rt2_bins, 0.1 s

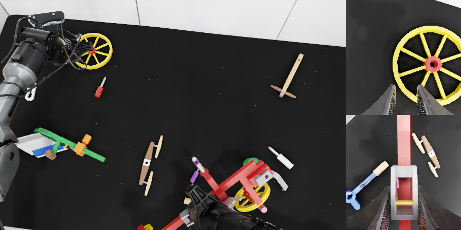R 158 -49 173, 27 37 -89, 62 64 45, 23. L 539 301 63, 46 5 -89, 26 -96 7, 21. Camera 103 -8 800, 36 3 -93, 9 -100 0

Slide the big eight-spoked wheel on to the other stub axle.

0 127 128 128 127 127 132 255 129 130 128 130 128 126 203
